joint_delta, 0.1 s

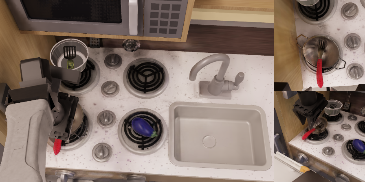R joints 14 93 65 -45 3 23, 302 84 98, 31 2 -95, -15 -99 -7, 39. Camera 18 -122 870, 47 2 -88, 4 -100 0

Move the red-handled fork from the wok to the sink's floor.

R505513503488497506500
